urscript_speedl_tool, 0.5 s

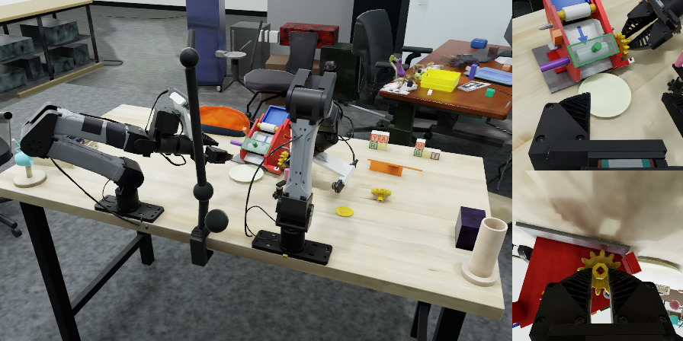R 109 695 1300, -52 68 51, -51 23 -83, 18. L -105 606 1224, 82 31 49, 52 -1 -86, 92. Camera 740, 0 49 87, 100 0 0

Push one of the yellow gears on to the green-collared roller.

speedl(in_tool([-0.011, 0.000, 0.010, 0.01, 0.00, -0.01]), a=5) # right
rq_move(254) # right
speedl(in_tool([0.000, 0.000, 0.000, 0.00, 0.00, 0.00]), a=5) # left
rq_move(0) # left
